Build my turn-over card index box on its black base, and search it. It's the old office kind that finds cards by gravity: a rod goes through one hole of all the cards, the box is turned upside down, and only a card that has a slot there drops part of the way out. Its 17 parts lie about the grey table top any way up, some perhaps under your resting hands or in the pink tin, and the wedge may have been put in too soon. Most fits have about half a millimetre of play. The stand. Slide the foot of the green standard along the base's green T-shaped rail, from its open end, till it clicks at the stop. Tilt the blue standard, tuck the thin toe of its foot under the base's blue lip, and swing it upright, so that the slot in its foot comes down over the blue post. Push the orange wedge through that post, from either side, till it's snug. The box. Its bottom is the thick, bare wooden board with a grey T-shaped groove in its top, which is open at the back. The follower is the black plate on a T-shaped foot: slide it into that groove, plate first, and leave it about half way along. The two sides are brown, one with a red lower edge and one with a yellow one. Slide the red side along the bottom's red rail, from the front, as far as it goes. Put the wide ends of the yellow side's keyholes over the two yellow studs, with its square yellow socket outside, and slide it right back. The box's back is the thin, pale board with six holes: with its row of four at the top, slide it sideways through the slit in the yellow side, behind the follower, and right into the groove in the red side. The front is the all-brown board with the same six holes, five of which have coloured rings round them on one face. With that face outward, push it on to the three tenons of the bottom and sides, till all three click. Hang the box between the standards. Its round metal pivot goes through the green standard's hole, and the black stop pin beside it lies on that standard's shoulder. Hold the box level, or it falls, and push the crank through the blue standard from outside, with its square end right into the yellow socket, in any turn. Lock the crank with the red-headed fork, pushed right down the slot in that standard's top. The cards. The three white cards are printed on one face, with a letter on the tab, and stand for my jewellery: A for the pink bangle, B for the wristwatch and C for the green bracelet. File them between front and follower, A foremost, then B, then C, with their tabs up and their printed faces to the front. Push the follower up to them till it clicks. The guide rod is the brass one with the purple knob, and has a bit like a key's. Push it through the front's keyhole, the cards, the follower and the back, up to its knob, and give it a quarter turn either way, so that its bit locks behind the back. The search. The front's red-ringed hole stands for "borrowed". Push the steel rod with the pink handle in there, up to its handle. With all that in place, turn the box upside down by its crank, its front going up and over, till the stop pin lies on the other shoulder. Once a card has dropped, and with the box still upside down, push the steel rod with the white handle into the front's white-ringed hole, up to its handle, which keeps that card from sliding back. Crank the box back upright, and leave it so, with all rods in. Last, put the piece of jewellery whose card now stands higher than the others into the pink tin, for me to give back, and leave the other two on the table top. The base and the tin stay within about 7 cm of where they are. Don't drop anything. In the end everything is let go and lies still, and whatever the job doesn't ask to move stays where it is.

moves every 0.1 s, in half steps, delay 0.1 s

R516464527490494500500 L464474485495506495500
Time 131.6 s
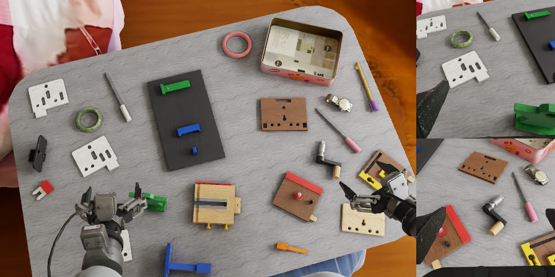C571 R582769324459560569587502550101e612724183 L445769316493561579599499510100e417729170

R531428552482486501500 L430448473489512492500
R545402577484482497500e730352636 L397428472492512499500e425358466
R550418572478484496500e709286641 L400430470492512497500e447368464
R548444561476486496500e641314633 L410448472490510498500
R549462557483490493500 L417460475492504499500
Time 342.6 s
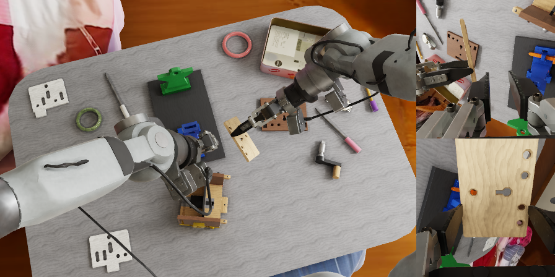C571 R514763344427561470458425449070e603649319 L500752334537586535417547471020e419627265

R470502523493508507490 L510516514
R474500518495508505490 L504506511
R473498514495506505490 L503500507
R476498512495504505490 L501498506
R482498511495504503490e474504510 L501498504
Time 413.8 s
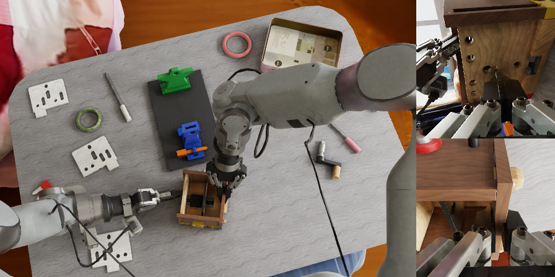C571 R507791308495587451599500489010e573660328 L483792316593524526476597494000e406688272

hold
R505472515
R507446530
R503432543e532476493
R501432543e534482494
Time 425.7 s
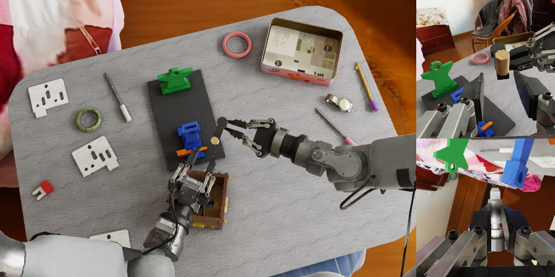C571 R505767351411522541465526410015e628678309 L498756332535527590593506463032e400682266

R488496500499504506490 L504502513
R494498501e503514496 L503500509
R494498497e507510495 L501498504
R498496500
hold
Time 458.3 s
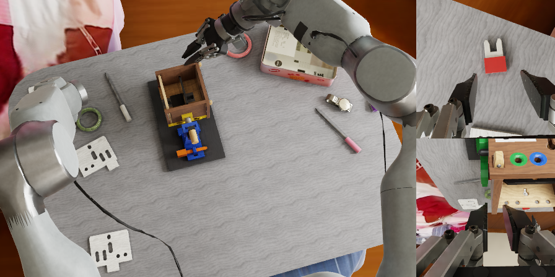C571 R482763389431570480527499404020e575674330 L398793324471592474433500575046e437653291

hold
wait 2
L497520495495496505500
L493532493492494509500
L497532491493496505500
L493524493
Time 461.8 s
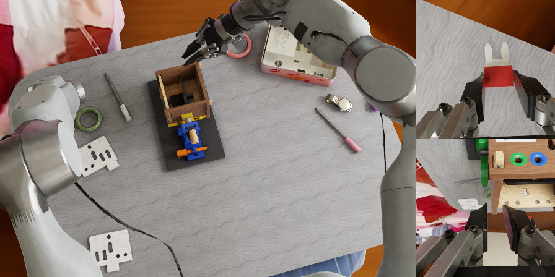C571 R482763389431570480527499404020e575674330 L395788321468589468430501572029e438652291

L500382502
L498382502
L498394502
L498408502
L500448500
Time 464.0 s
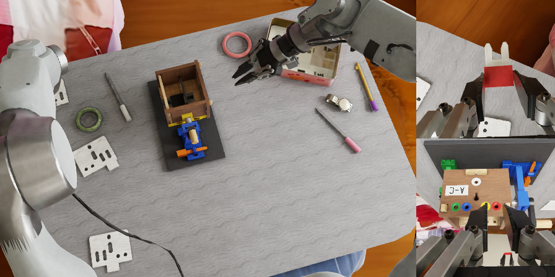C571 R513764375431570480527499404020e605664322 L395756321468589468430501572029e444629283

R549500474
R559502478
R542502481e530486481
R533500486e521486485
R530500489
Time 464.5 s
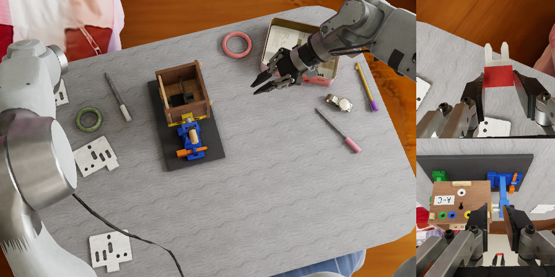C571 R524764370431570480527499404020e614662317 L395756321468589468430501572029e444629283

R526500490
R520500491
R515500495
R513502496
R513502496
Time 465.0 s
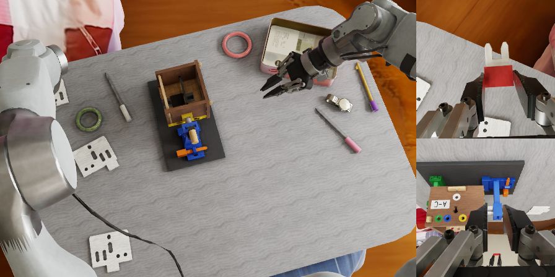C571 R529764368431570480527499404020e617661315 L395756321468589468430501572029e444629283

R513500494
R513500494
R511500496
R506500499
hold
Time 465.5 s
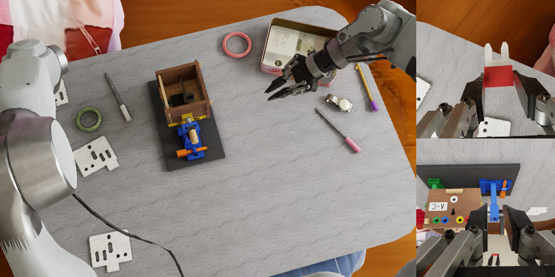C571 R532764367431570480527499404020e619661314 L395756321468589468430501572029e444629283

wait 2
R476496488498500510500 L507492528511494498490
R452490473496502522500 L512482557521488494490
R455494470495500519500 L508480560521490496490
R455498470495500517500 L514480559521490496490
R444494472494500521500 L529484564526486492490
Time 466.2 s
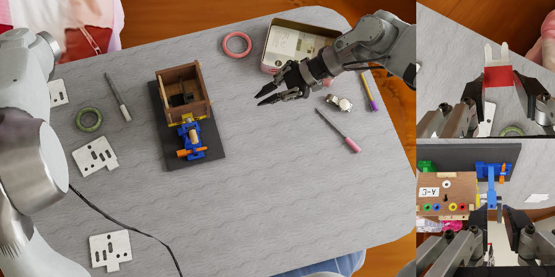C571 R524762362423560479527500404020e620664313 L397754330473593477426495567029e441628281

R455496470495500519500 L523482555521488494490
R460500475495502517500 L530484550521490496490
R456496474495502519500 L541486556525488494490
R464502475496500513500 L539488543519490493490
R482502489499500506500 L542490540519488493490e512484492
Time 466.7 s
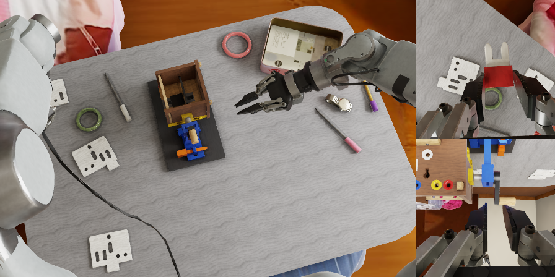C571 R513761356414546477526500403020e620669314 L405750344479598494418486556029e439625277

R492498499 L551492546524486492490e518480493
L540490536519492495490
L543492530519490495490
Re507514495 L557494536523486494490
Re509516495 L552494528518490493490
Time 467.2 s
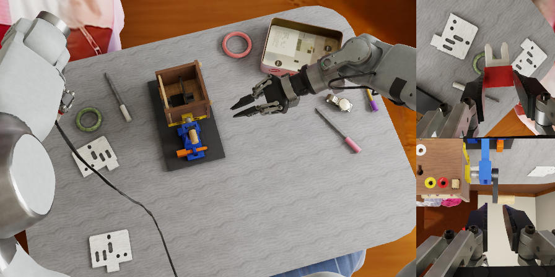C571 R511761355413544477526501404020e620670315 L416748355484598512412481543029e440621274

L555498524518492493490
L560498529523488494490e510482488
L557498520519490493490e508486489
L556500514517490495490
L564502519521488494490
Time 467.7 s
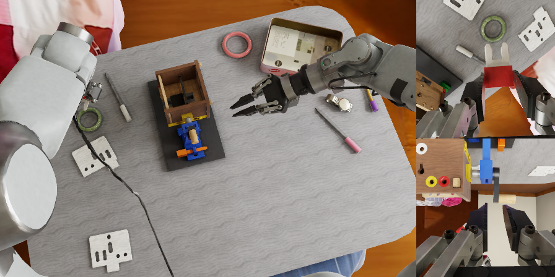C571 R511761355413544477526501403020e621672314 L430747362488595529407479529029e441617271

L561504513519492495490e479500490
L560504507519490495490e466506488
Re507512497 L572508509522486490490
Re507514497 L569512502516492491490
L563514497516492493490e473520503
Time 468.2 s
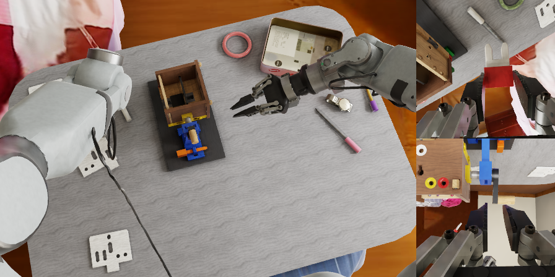C571 R511761355413544477526501403020e622672314 L445747367488588547403480514029e438617270

L567514500521488494490e466528508
L568518492516490491490
L568520486516490493490
L567518490521488494490e487536526
L566524483516492493490e479544525
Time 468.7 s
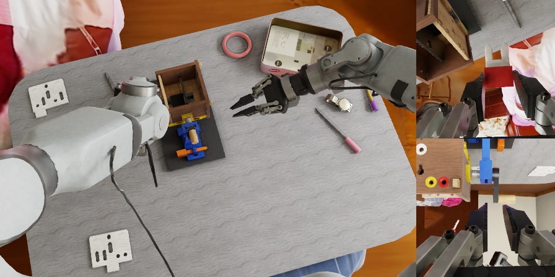C571 R511761355413544477526501403020e622673313 L458747368487579560402483501029e435621272

L563526477516490491490
L565522477522488492490
L560528470513492494490e504550537
L555532463513492494490e499562540
Re505512497 L557530463520488491490
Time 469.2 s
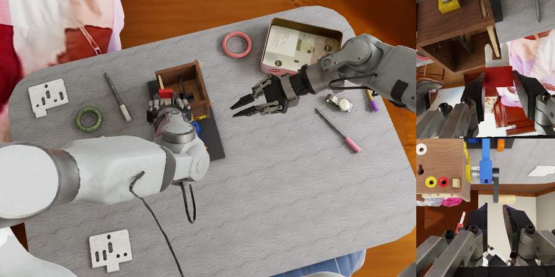C571 R511761355413544477526501403020e622673313 L474752364484565574401489487029e435632281

Re505512497 L554534459516490493490
L539530462511492496490e516560537
L528528468511494496490e505564531
L526532468507494493490
L519524473507494497490
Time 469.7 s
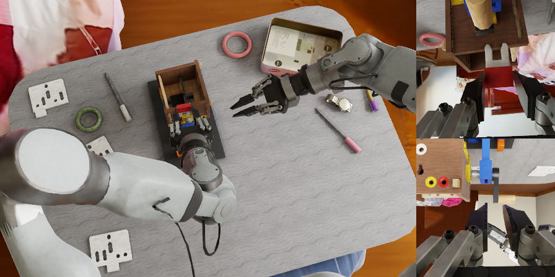C571 R511761355413544477526501403020e623674313 L484757357480554582402497478029e439646290

L514520480503496496490e466578508
L509524485e475558504
L501520492
L501520496500496500490
L498516498e482546499
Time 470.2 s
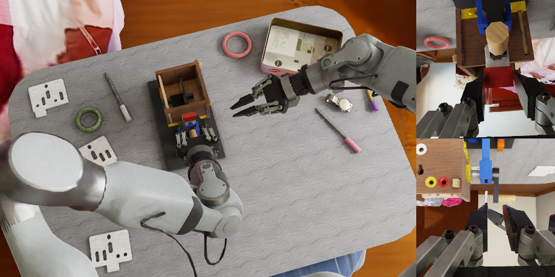C571 R511761355413544477526501403020e623674313 L486761353479552583403499476029e434660292

L500516498e468556494
L497522493
L500514498
L498508500e483526493
L498504500e483524493
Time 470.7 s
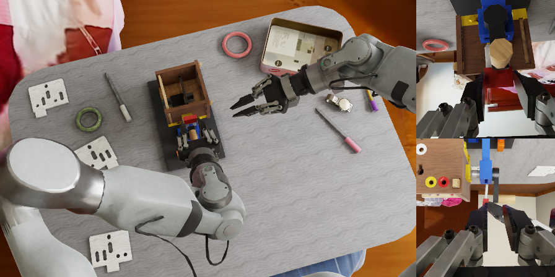C571 R511761355413544477526501403020e623674313 L487763353479552583403499476029e431668292

L496506497
hold
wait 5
L498504500502500498490
L498506500504500499490
L497514495e479544490
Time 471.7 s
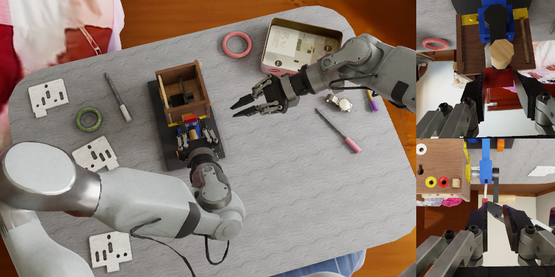C571 R511761355413544477526501403020e623674313 L486764353479551583403500475029e429672291

L500516498e474554485
L499522496
L502514498
L500510498e491522494
L500506498e491518494
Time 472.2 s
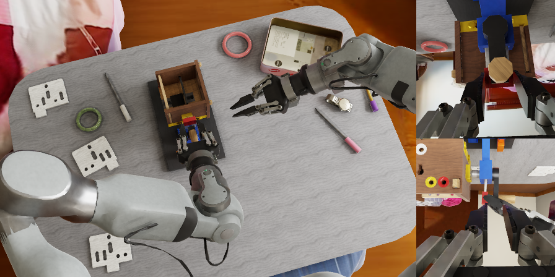C571 R511761355413544477526501403020e623674313 L486767353479550584403500475029e426679290

L500506498
L500504498
L500504498
L500504498
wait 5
L500510498502500500504
L500518498
L500518498
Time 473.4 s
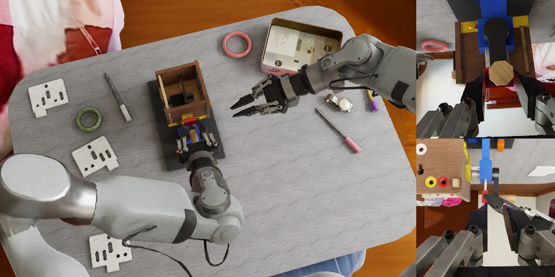C571 R511761355413544477526501403020e623674313 L486768353479549584403500475030e425682289

L500516498e493532493
L500516498502500500500e492538490
L501518496
L499520496
L501520496500500500500
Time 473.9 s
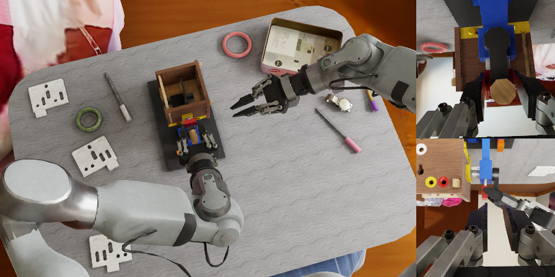C571 R511761355413544477526501403020e623674313 L486770353478548585403500475030e425687288

L500510498
Le498512498
Le496510497
hold
hold
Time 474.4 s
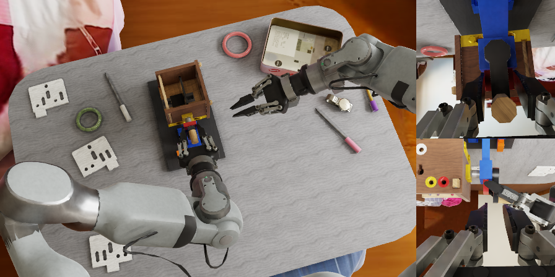C571 R511761355413544477526501403020e623674313 L486773353478548585403500475030e425690288

hold
L500500498500500500514
L500502498500500500512
L500500500500500500509
L499496504
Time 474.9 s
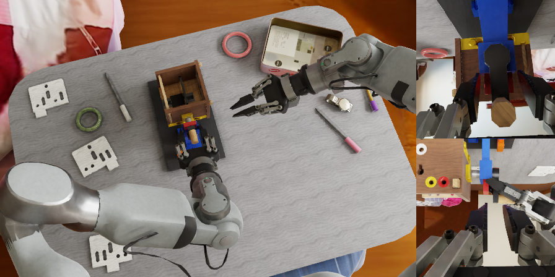C571 R511761355413544477526501403020e623674313 L486774352478548585403500475039e425690288

L505482483
L511468459
L518464454
L511458473502510502500
L500478486
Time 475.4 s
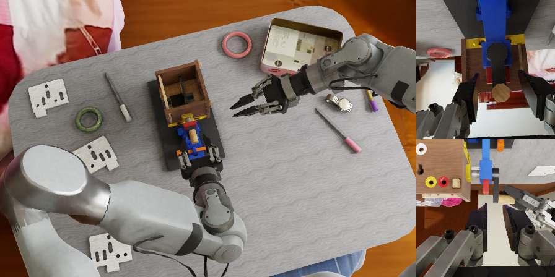C571 R511761355413544477526501403020e623674313 L488770345480550584403501476041e431679292

L501488496
L499492504
L499492504
L499492504
L499492504
L499492506
L499492506
L499494504
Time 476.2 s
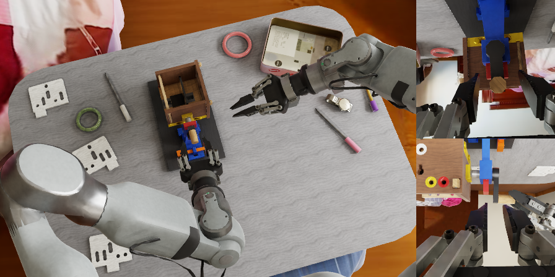C571 R511761355413544477526501403020e623674313 L488769343481550584403501478041e431677292

L499494504
L499494504
hold
hold
hold
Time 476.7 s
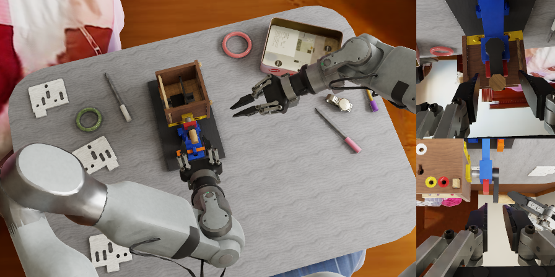C571 R511761355413544477526501403020e623675312 L488768344481550585403501477041e431677292

hold
R530502501
R561504501
R576506507
R546502506
R544502506
R555502502
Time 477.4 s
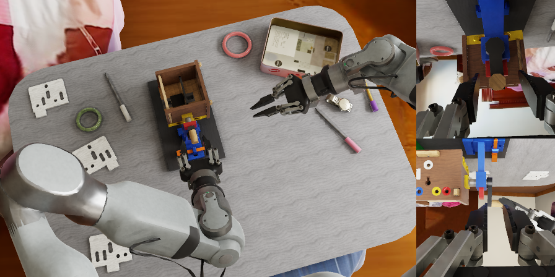C571 R523762355413544477526501403020e628675308 L488768344481549585403501477041e431677292

R562508507
R548506504
R524504502
R520504502
R522504500
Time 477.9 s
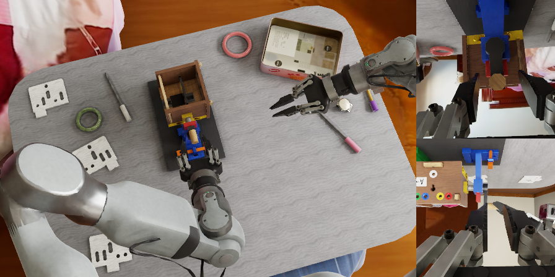C571 R534762356413544477526501403020e632675305 L488768344481549585403501477041e431677292

R526504503e510514490
R520504502e510514492
R516502503
R512502502
R512500502
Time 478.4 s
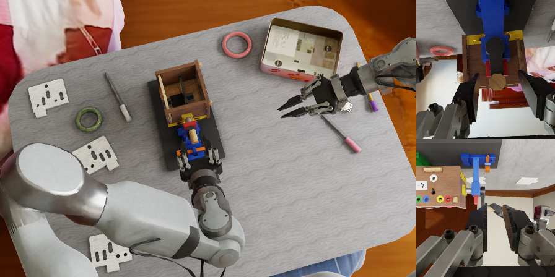C571 R539763355413544477526501403020e634677303 L488768344481549585403501477041e431677292

R512500502
R514500502
R510500502
hold
hold
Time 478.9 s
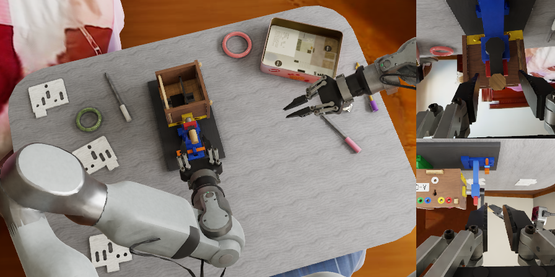C571 R542763356413544477526501403020e635677302 L488768344481549585403501477041e429676291

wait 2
L499488494486506498500
L500474490472514495500
L501458496471516491500e410458437
L501456496471514491500e422456437
L484460499471512491500
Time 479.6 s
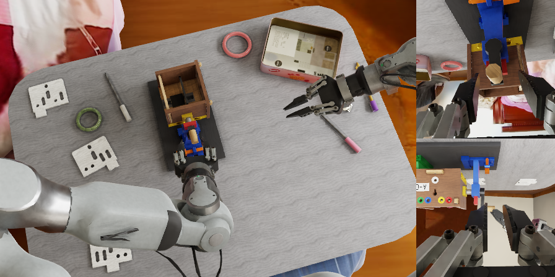C571 R542763356413544477526501403020e635677302 L488765341490567574401500487041e417670283

L470458507475512492500
L447476515487502496500
L433492525496496499500
L426508517496494499500e469482458
L449506511e483484473
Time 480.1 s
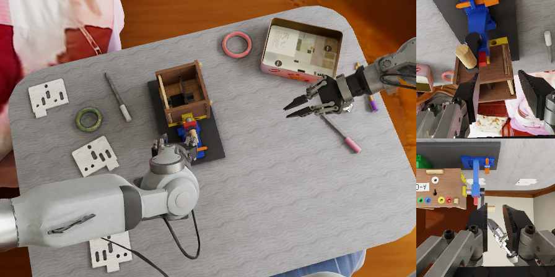C571 R542763356413544477526501403020e635677302 L479759343497577563400503492041e404662269

L449508511498496502500
L441512512496496501500
L424512519496494501500
L451508512
L449510511498494500500
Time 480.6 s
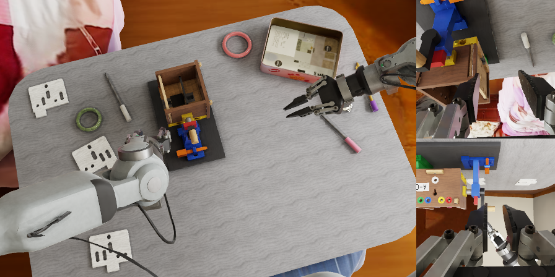C571 R542763356413544477526501403020e635677302 L463761346494579561401502488041e398660260

L441516514
L424520519498494500500
L450514509498494500500e494492487
L452514510498494502500e497490491
L441518514496496501500
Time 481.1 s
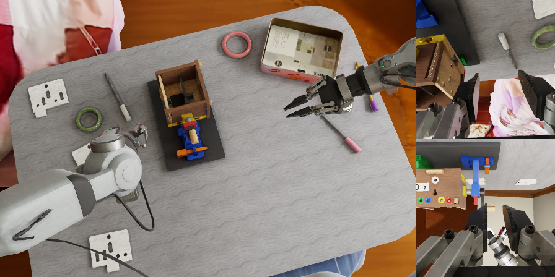C571 R542763356413544477526501403020e635677302 L450765349493580559401503484041e395660255

L424524515496494501500
L447516511
L452518508498496500500
L443526510496496499500
L425532511494492499500
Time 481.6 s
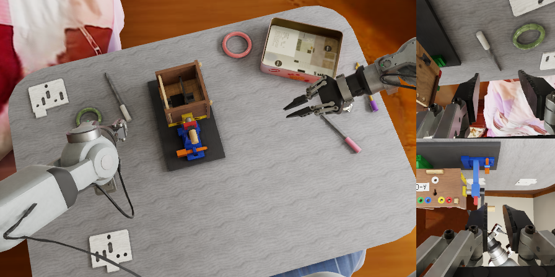C571 R542763356413544477526501403020e635677302 L437768353491581557402502481041e393660252

L452522508
L450522507e502498500
L443530510496496501500e502498502
L423532513495492503500
L454520510
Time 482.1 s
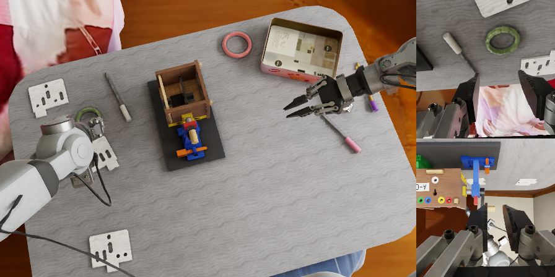C571 R542763356413544477526501403020e635677302 L423774356488583555403502477041e393661251

L453524504496496499500
L444530508494496499500
L427534511496494501500
L452524506
L453526504496496499500
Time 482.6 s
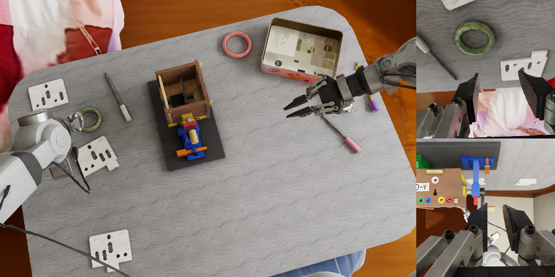C571 R542763356413544477526501403020e635677302 L410779359487584552404501473041e393663252

L444532508496496499500
L427536511496494501500e510508522
L453528504496496501500e509502518
L455522504496496501500
L457526504
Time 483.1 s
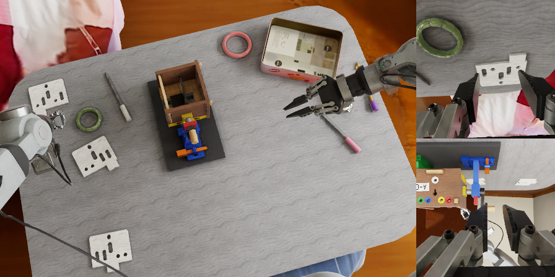C571 R542763356413544477526501403020e635677302 L398785362485585550404500471041e394665255

L451526503496494499500
L459524501496494501500
L477516502
L486518501
L489520502
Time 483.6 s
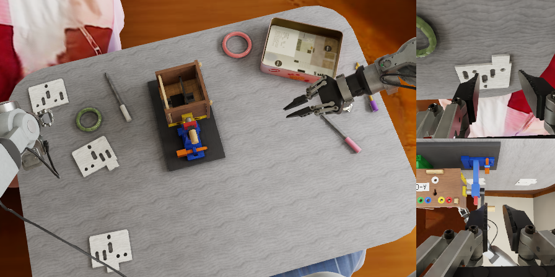C571 R542763356413544477526501403020e635677302 L389789364484586548405500468041e395668257

L489522502
L491520503
L491518503
L492516501
L492516501
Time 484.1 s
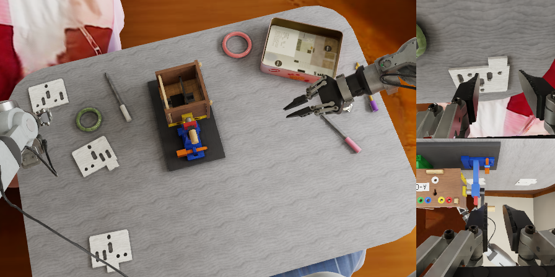C571 R542763356413544477526501403020e635677302 L387792366484586548405500468041e396670260

L494514499
L496510497
L499506496
L501506496
L501506496
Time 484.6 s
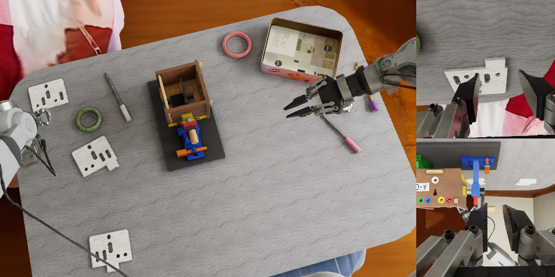C571 R542763356413544477526501403020e635677302 L386794366483586548405500467041e397671261

L501506496
L501506496
L501506496
L501504496
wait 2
L497516508
L495528515
L494528513
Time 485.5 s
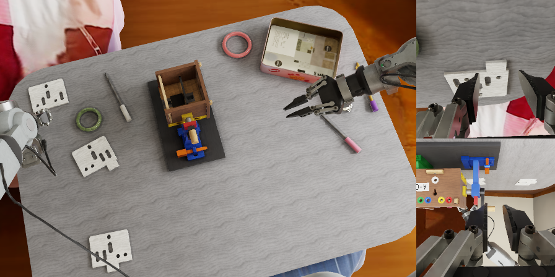C571 R542763356413544477526501403020e635677302 L386795367484586548405500468041e397672261

L494520511
L494518511
L496516511
L496514509
L497510508
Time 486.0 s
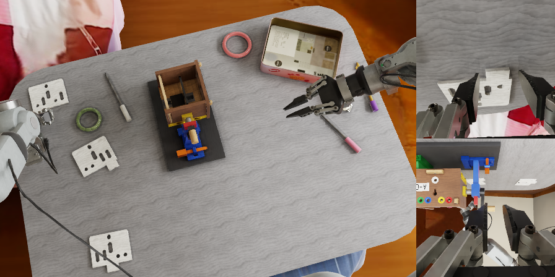C571 R542763356413544477526501403020e635677302 L385801370484587547405500468041e400677266

L497512508
L497512508e513504517
L497510506e513500517
L494502501
L496500499
